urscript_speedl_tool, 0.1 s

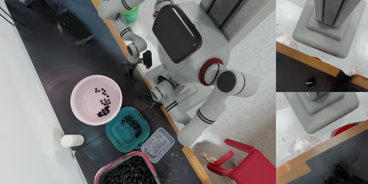R -52 1028 386, -12 99 -1, 6 -1 -100, 15. L 106 1040 200, 3 100 4, 79 0 -61, 0. Camera 1046, 0 97 25, 100 0 0

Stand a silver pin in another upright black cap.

speedl(in_tool([-0.003, 0.002, -0.048, -0.02, 0.03, 0.00]), a=5) # right
rq_move(220) # right
speedl(in_tool([0.008, 0.012, -0.036, -0.02, 0.00, -0.03]), a=5) # left
rq_move(255) # left
